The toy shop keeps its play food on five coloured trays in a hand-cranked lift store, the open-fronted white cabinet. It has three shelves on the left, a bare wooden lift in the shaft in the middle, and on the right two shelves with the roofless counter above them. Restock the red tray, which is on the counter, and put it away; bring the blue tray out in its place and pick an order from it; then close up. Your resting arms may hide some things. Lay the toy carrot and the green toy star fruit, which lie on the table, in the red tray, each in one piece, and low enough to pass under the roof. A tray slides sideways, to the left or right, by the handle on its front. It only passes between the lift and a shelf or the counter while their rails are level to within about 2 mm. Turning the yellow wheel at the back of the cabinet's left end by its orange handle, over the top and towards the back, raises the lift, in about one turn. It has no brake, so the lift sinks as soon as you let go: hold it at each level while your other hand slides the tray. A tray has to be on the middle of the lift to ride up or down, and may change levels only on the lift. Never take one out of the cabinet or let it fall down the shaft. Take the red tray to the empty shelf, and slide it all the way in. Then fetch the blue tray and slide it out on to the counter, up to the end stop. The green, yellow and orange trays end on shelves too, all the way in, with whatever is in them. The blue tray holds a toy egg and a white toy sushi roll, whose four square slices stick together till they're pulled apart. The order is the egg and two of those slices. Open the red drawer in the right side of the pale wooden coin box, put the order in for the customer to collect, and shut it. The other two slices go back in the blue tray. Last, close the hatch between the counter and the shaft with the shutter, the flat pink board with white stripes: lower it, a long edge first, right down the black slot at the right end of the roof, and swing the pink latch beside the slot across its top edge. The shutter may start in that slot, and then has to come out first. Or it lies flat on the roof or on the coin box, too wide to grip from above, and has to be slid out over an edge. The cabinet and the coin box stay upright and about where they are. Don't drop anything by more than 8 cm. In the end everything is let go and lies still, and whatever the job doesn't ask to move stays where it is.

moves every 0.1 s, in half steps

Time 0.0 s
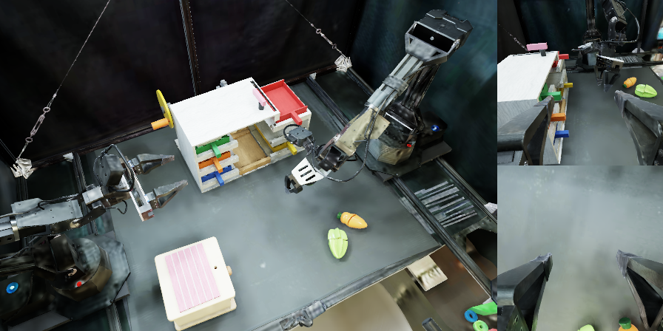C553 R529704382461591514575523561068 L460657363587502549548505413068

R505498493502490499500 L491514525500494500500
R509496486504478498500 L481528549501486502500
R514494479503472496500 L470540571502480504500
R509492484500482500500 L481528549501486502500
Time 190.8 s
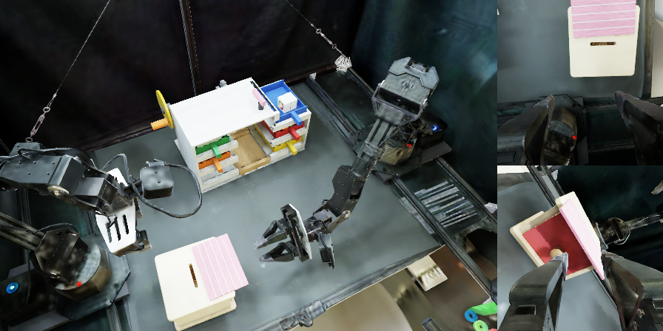C553 R502691326413506450473411537034 L447655323524597509537499407067

R487514505535488527500 L501508502
R486518508534488525500 L501508502
R486514503532488526500 L501508502
R483514502532488526500 L501506502
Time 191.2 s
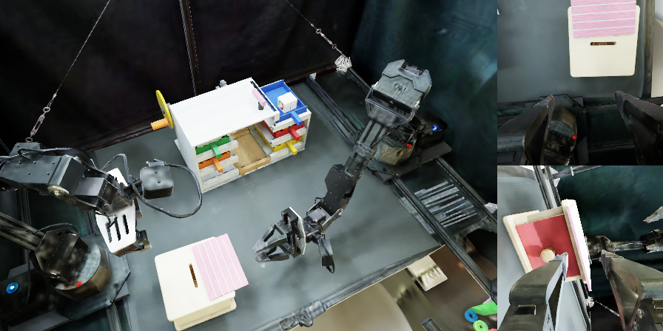C553 R501691326418502443487402516034 L447655323524597509537499407067

R482512500528490523500 L501508502
R480508497526490523500 L501508502
R480506497521494518500 L502508504
R483504502510498510500 L501508502
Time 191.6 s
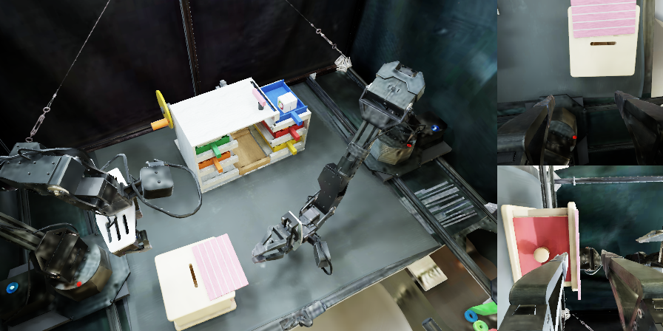C553 R499691324422500438499400501034 L447655323524597509537499407067

R488506502 L502508504
R488506504 L501508502
R488506507 L501508502
R488504507 L501508502
R488506507 L502508504
R488504507 L501508502
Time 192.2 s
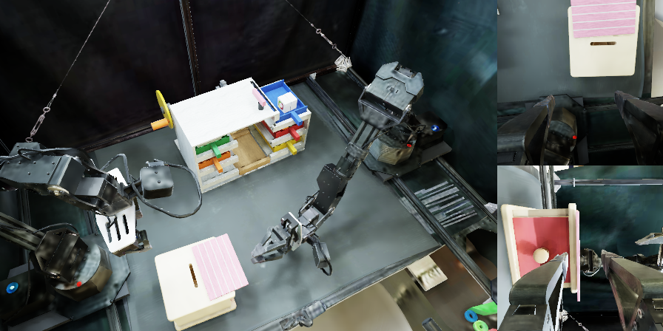C553 R499691324422500437500400500034 L447655323524597509537499407067

R489506506 L501506502
R493504504 L501508502
R496502505 L502508504
R497500504 L502508504
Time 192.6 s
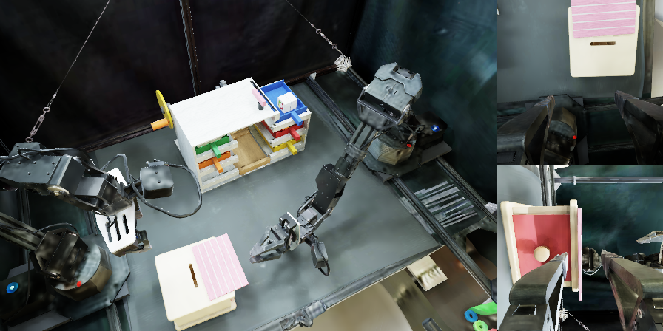C553 R498692325422500438500400500034 L447655323524597509537499407067

L501508502
L501508502
L501508502
L501508502
L501508502
L502508504
L501508502
L501508502
L502508504
L501506502
L501506502
L502508504
L501508502
L501508502
R486504487502500499495 L501506502
R474504480502500499495 L501508502
R469502476 L501508502
R473502478502500499500 L501508502
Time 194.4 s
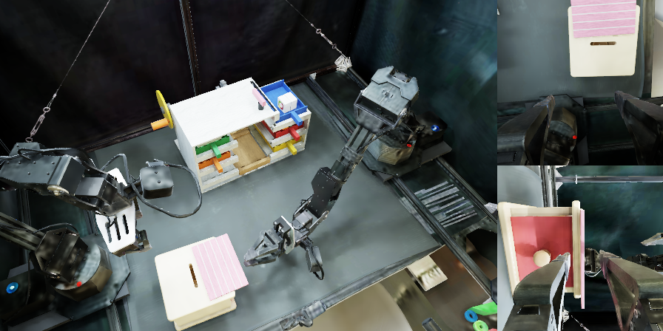C553 R494693322421501438499400499030 L447655323524597509537499407067

R476500481502502499494 L501508502
R482498483500500500494 L501508502
R484496483500500500493 L503508501
R486496487 L501508502
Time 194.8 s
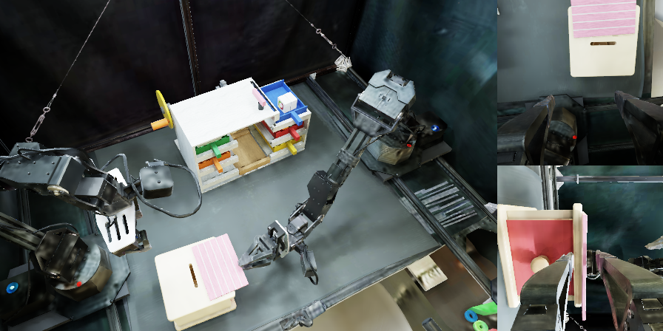C553 R491693320421502439499400498022 L447655323524597509537499407067

R486496487 L502508504
R484494488 L501508502
R487494489 L501508502
R490494494 L501508502
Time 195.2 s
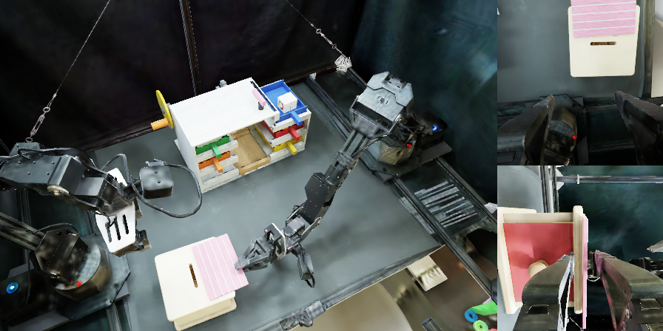C553 R490693318421502439499400498021 L447655323524597509537499407067

R494494494 L501508502
R497496495 L501508502
R496496497 L501506502
R498494496 L503504501
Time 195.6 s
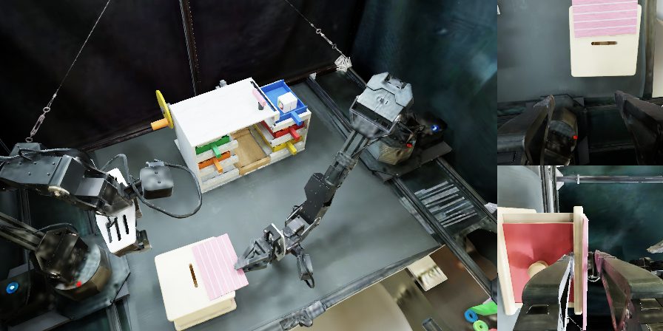C553 R489693318421502439499400498021 L447655323524597510537500407067

R496496497 L502504499
R498496496 L503504501
R498496496 L503504501
R498496496 L503504501
R498494496 L502504499
R498494496 L502504499
R498494496
R498494496
R498494496
R498496496
R496494497
R498496496
R496494497
R498496496
R498494496
R496494497
R498494496
R498494496
R498496496
R496494497
R500492496497500504500
R502492495
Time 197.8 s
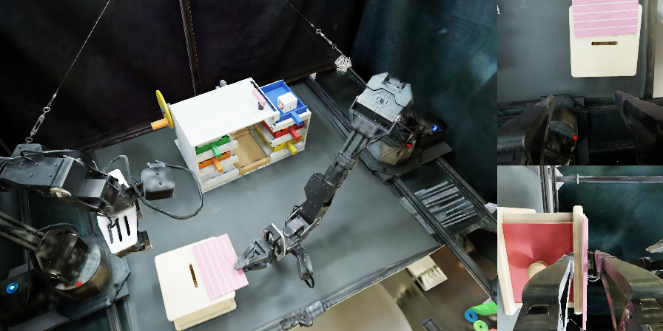C553 R489693318421501439499400499021 L447655323523597510537500407068

R502492495
R501494493
R501492493
R502494492
